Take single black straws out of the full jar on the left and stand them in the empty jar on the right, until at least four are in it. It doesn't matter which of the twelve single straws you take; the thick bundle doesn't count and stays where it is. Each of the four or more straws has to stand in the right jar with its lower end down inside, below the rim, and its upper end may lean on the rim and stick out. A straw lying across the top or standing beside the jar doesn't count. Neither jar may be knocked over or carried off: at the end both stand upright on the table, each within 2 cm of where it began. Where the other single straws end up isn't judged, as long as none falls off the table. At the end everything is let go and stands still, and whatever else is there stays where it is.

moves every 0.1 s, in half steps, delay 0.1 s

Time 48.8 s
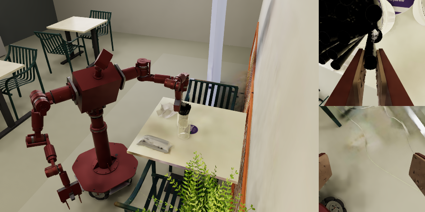C534 R359874493524591466418501442074e296791571 L540769631508592537478538410008e553719671 E544549

L498482492
L500482492
L500478490
L498476490
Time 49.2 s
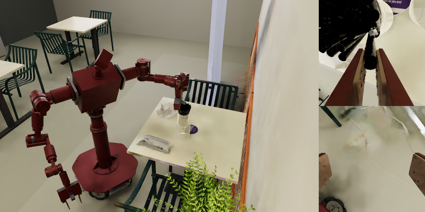C534 R359874493524591466418501442074e296791571 L540765629508593537478538410008e553716668 E544549

L498474490
L498474490
L498474490
L498482492
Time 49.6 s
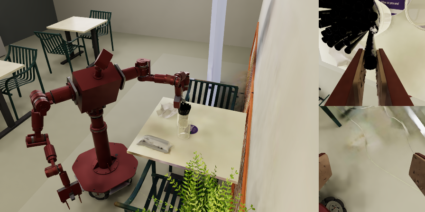C534 R359874493524591466418501442074e296791571 L540759627508593537478538410008e552713665 E544549

L500482492
L500476490
L498474490e500470492
L498476490e499468494
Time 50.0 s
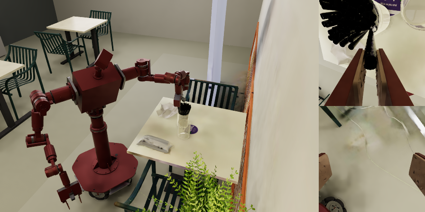C534 R359874493524591466418501442074e296791571 L539754625508592537478538410008e552710662 E544549

L500474490
L498474490
L498482492
L498482492
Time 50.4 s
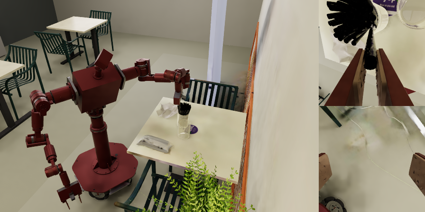C534 R359874493524591466418501442074e296791571 L539749623508593537478538410008e552705660 E544549

L498476492e497470495
L498474490e497466497
L500474490
L500474490
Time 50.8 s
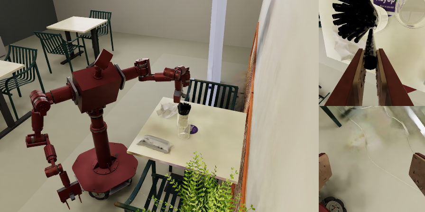C534 R359874493525591466418501442074e296791571 L539744622508593537479538410008e551700659 E544549

L498474490
L498482492
L499484496494498508500e501478514
L498478499490496517500e505478528
